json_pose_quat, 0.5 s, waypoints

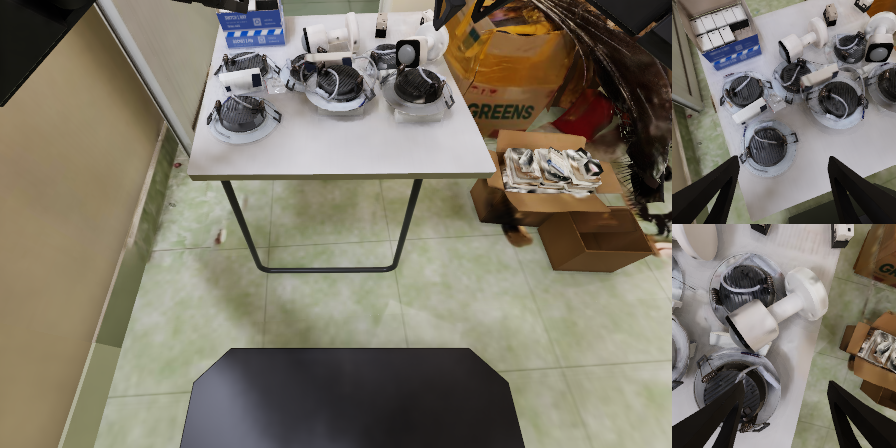R 722 -161 121, 32 11 -94, 32 -95 0, 65. L 603 163 200, 61 -22 -76, -33 -94 0, 70. Base. Camera 217 25 360, 50 0 -87, 0 -100 0
{"right": {"position": [0.722, -0.161, 0.121], "rotation": [0.029, -0.972, -0.158, -0.169], "gripper": 0.065}, "left": {"position": [0.603, 0.163, 0.200], "rotation": [0.060, 0.926, -0.157, 0.338], "gripper": 0.070}, "base": [0.000, 0.000, 0.000]}

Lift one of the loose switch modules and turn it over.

{"right": {"gripper": 0.066}, "left": {"position": [0.603, 0.164, 0.200]}, "base": [0.025, -0.001, 0.000]}
